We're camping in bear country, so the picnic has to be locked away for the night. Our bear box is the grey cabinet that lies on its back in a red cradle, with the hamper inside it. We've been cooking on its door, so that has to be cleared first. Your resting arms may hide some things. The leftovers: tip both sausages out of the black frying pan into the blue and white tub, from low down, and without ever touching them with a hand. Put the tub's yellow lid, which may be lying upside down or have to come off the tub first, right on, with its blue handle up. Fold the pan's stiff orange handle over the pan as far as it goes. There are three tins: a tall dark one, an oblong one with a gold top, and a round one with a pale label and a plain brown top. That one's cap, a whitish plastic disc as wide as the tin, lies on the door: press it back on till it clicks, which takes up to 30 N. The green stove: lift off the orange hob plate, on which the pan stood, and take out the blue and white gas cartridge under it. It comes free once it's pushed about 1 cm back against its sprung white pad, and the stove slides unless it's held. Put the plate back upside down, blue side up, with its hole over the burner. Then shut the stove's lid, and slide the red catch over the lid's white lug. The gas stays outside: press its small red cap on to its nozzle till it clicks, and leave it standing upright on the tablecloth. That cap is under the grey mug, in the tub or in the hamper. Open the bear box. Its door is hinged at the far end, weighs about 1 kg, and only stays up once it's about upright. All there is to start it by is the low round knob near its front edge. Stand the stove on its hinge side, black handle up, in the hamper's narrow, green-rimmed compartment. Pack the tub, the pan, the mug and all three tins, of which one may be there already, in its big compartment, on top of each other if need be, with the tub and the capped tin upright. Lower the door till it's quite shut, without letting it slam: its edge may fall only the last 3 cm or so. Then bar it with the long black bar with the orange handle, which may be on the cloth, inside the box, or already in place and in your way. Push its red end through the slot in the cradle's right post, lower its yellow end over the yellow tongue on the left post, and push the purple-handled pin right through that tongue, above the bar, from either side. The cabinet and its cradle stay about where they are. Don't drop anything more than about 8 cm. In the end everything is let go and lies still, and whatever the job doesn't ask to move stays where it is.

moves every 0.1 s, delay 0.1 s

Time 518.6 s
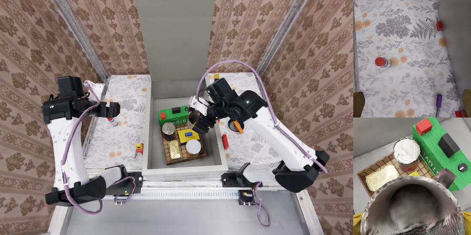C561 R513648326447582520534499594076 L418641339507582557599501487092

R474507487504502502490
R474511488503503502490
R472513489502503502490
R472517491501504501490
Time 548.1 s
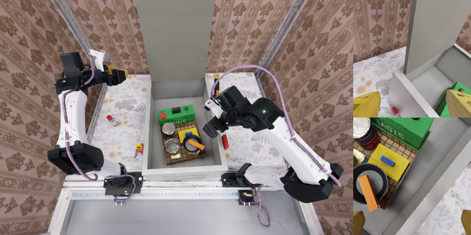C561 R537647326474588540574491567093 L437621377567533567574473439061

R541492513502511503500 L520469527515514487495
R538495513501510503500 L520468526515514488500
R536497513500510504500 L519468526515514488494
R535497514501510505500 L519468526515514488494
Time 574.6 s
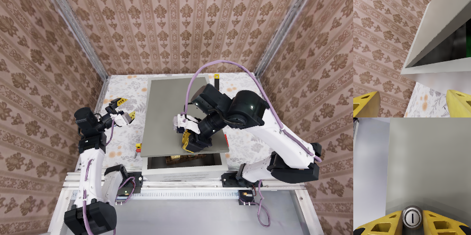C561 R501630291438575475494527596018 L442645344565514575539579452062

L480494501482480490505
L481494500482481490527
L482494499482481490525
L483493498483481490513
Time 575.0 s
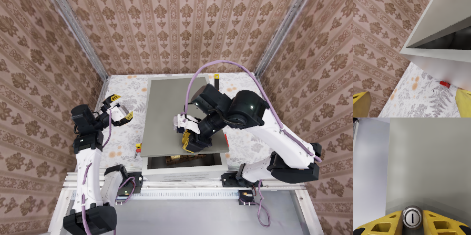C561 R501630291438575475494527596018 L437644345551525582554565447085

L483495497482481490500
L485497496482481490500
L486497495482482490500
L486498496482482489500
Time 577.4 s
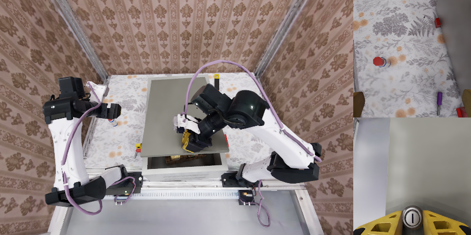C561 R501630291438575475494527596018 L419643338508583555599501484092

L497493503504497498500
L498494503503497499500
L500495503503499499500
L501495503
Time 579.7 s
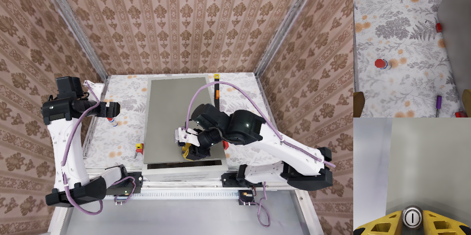C561 R501644288437576483492516598018 L418641339508581558599500487092

R499527500510504502490
R499527500509504501490
R499516501507504501490
R499515501506504501490
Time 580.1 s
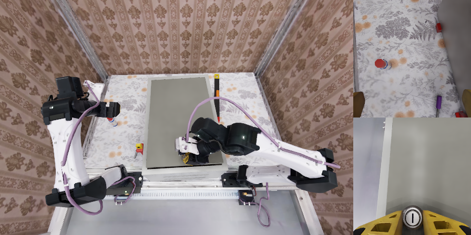C561 R501654286437577489492507599018 L418641339507581558599500487092

R499515501505504501490
R500516501504504500490
R500513501503504500490
R500512501502504500490
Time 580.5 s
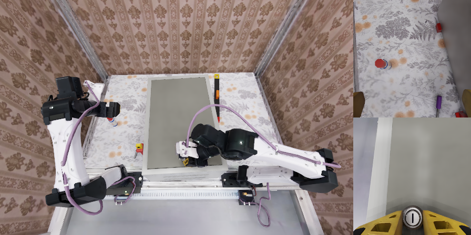C561 R501659286437577493492503600018 L418641339507581558599500487092

R500510501501504500490
R500510501501503499490
R500512501500503498490
R500515501500503498490
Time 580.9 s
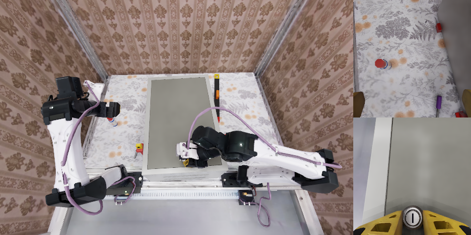C561 R501660286435576494492501600018 L418641339507581558599500487092

R500515501500503497490
R500518501500503496490
R500520501500503495490
R500520501500503495490
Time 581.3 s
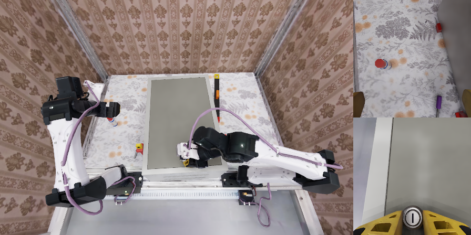C561 R501660286434575494492500600018 L418641339507581558599500487092

R500520501500503494490
R500520501499503494490
R500520501499503494490
R500520501499503494490
R500520501499503494490
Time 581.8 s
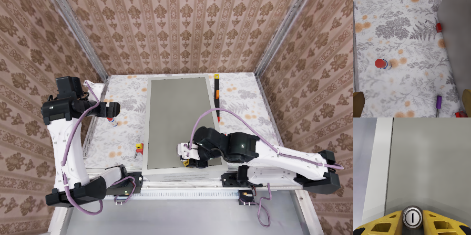C561 R501660286433574495492500600018 L418641339507581558599500487092

R500520501499503493490
R500520501499503493490
R500520501499503493490
R500520501499503493490
R501519501499503493490
R500519501499503493490
R500519501499503493490
R501518501499503492514
R501516501499503492500
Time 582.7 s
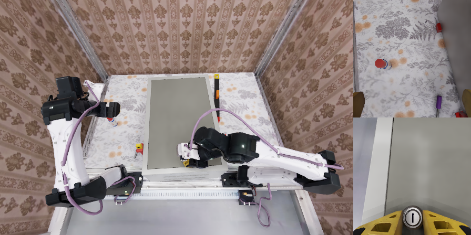C561 R501660286433574495492499600018 L418641339507581558599500487092

R503509501499503491517
R506502506499505491506
R509490508499505492500
R512481510500505493500
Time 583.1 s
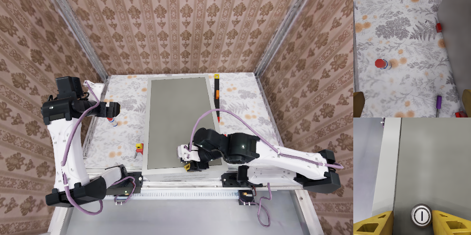C561 R502660284435576492489501599036 L418641339507581558599500487092

R517472522501508496500
R519469534502512499500
R520477547503517500500
R519484549504518500500
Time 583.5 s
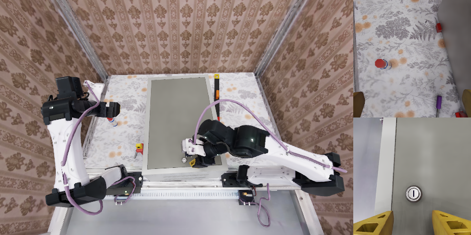C561 R508653288438578493494504600036 L418641339507581558599500487092

R518487550504518500500
R518487550505518501500
R518487552505519501500
R517489552505519501500
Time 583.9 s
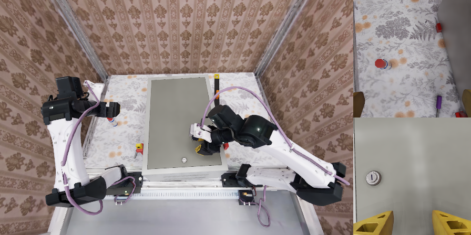C561 R515652301438579503511505599036 L418641339507581558599500487092

R518490553505518501500
R518492554505518500500
R518494555505518499500
R518494555504518499500
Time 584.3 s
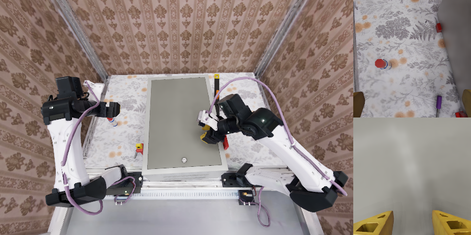C561 R522651314439578514528504596036 L418641339507581558599500487092

R519494556504519499500
R520493558505519499500
R521493558505519499500
R521492560506519499500
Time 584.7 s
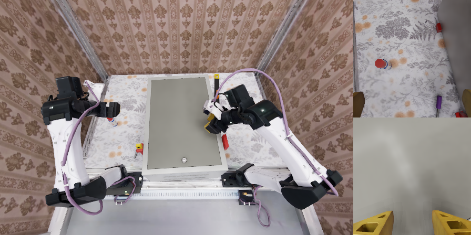C561 R528652326443579522543506590036 L418641339507581558599500487092

R521491562507520499500
R521490563507520499500
R523490565508521499500
R525490567508522499500
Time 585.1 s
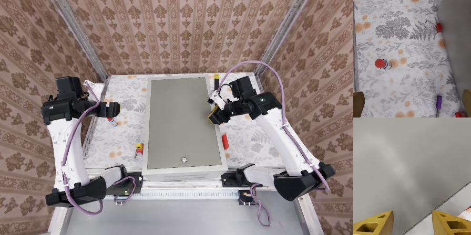C561 R534653338447580529555507583036 L418641339507581558599500487092

R528491567507523498500
R529491569507524498500
R531492569507525497500
R533494568507526496500
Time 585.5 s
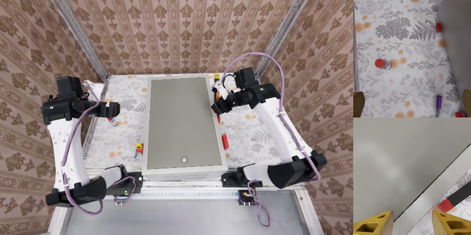C561 R539652351451580535566507575036 L418641339507581558599500487092

R534495568507527496500
R535495568507528496500
R536499568507529496500
R536503568507529496500
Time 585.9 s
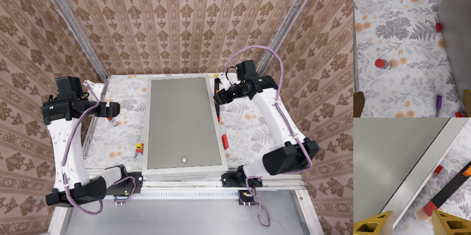C561 R545653364459581542578507563036 L418641339507581558599500487092

R535505565507529496500
R535510564507529496500
R534514563507530496500
R534515561507529496500
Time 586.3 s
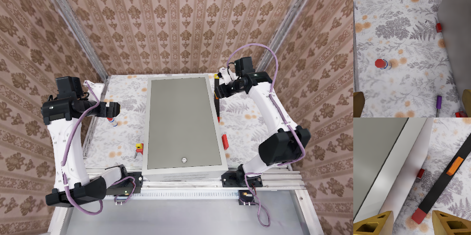C561 R549659376468582547587506548036 L418641339507581558599500487092

R532520558507529496500
R531524555506529496500
R530527552506529496500
R529535548504529496500
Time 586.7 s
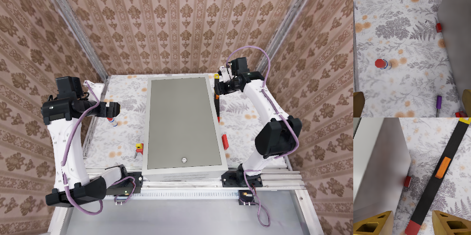C561 R553666386476583550594506533036 L418641339507581558599500487092

R527541544503528495500
R525545541502528495500
R525545540502527495500
R523541538503525495500
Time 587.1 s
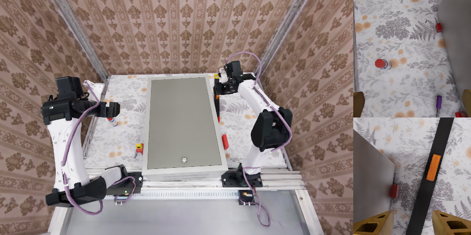C561 R556679393486586550598506517036 L418641339507581558599500487092

R521536535503523495500
R520530531504521495500
R519522527505518494500
R518517526505516494500
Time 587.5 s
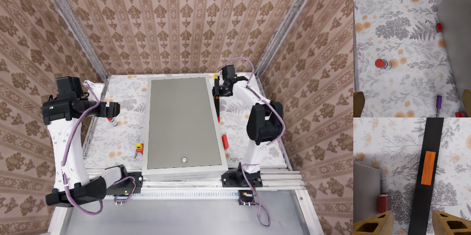C561 R557690397492588547600506505036 L418641339507581558599500487092

R518516525505515494500
R518517525505514494500
R517515525505514494500
R517511525506513494500
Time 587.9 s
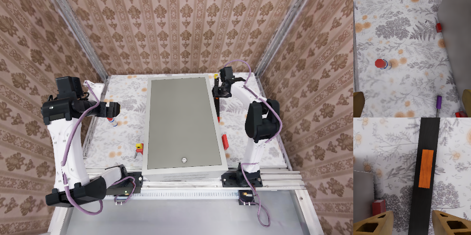C561 R558694398495589546600506500036 L418641339507581558599500487092

R517510525506513494500
R517509526506513494500
R517508526506512494500
R516505526507512494500
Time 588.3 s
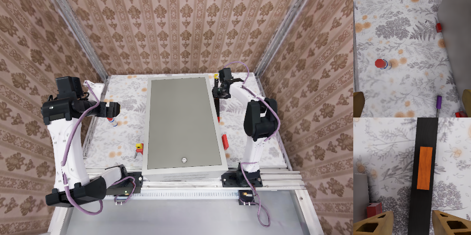C561 R558698399497590544600505498036 L418641339507581558599500487092

R516501525508511494500
R516499524508511494500
R516499524508510494500
R515499523508510495500
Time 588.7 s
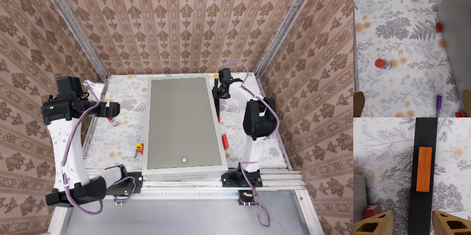C561 R558698399497590544600505497036 L418641339507581558599500487092

R515499523508510495500
R515500520506509495500
R514499515505507495500
R512498509503505495500
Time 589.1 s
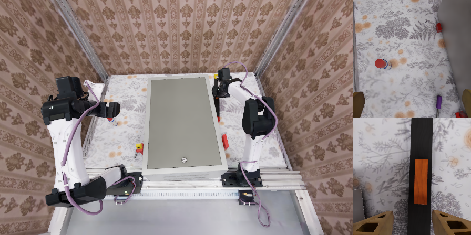C561 R559699403501588548600504492036 L418641339507581558599500487092

R508498504502503497500
R505499501
R503500500
hold
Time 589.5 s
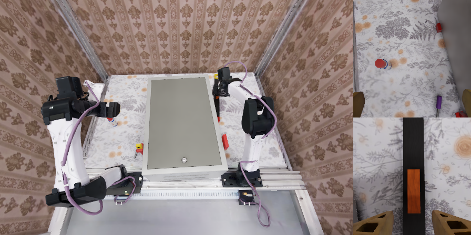C561 R561698405505586550599501489036 L418641339507581558599500487092

R500501498
R500501498
R500501498
R500501498
R500501498
R500501498
R500501498
hold
R501508502
R501515506500500500500
R502521509
R502524511
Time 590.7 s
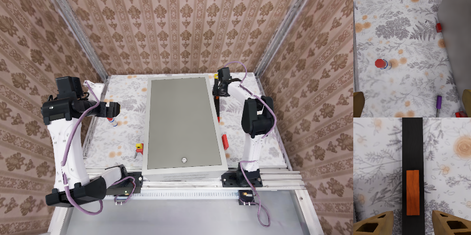C561 R562700406505586550599501488036 L418641339507581558599500487092

R502521511
R501512509
R500508509
R499506510
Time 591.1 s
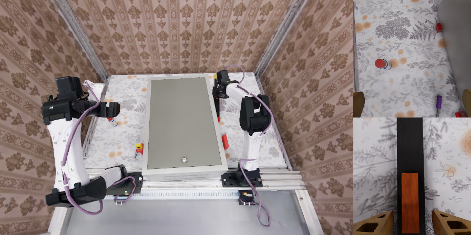C561 R562706407506587549599500488036 L418641339507581558599500487092

R500508510
R500508509501500500500
R500507510
R500504511
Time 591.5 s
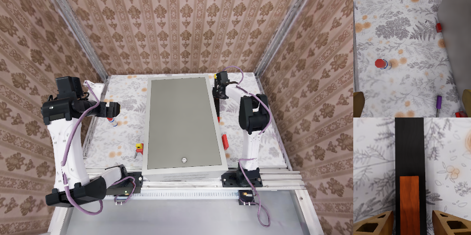C561 R562709408506587548599500487036 L418641339507581558599500487092

R500503511
R500501509
R500500507
R500498507
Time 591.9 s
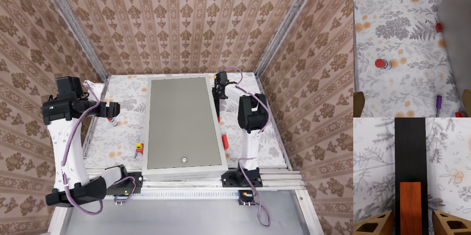C561 R562711410506587548599500487036 L418641339507581558599500487092

R500498506
R500498506
R500498506
R500499505
R500500503
hold
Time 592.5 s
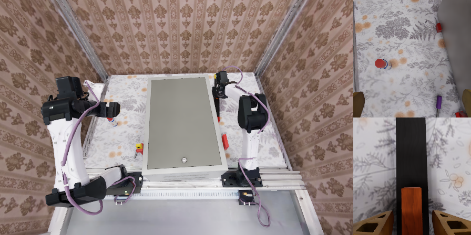C561 R562710411506587550599501487036 L418641339507581558599500487092

hold
hold
hold
R500500500500500500464
R500500500500500500464
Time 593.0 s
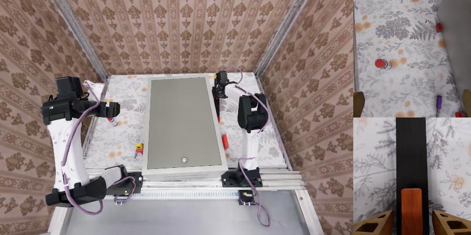C561 R562710411506586550599501487026 L418641339507581558599500487092

R500500500500500500486
R500500500499500500485
R500500500499500500485
R500491499499499500490
R501482497499498499490
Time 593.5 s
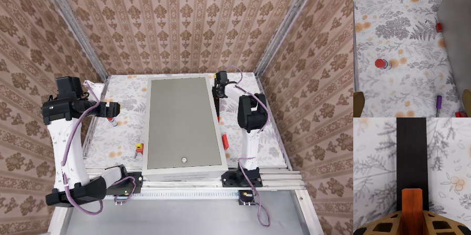C561 R562710412506586550599501488016 L418641339507581558599500487092

R500464493501493499490
R499447490504488498490
R497430485508483498490
R495412483512479499490
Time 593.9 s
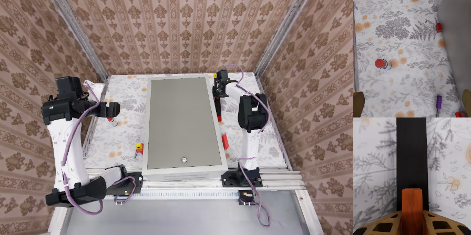C561 R563707411505587549600498493016 L418641339507581558599500487092

R495426484511483500490
R494433482510482499490
R493442477508479498490
R492440472508476498490
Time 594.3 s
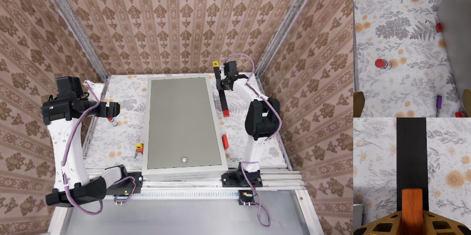C561 R562685410497579561599496509016 L418641339507581558599500487092

R492429471510474498490
R491420472512474499490
R489419471513473499490
R484419470513472499490
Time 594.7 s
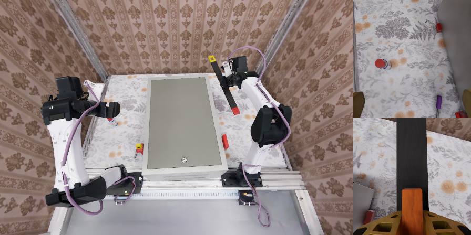C561 R562670405486575564595492530016 L418641339507581558599500487092

R481419466513472499490
R482437471510478500490
R478440464509478501490
R475442458507477501490
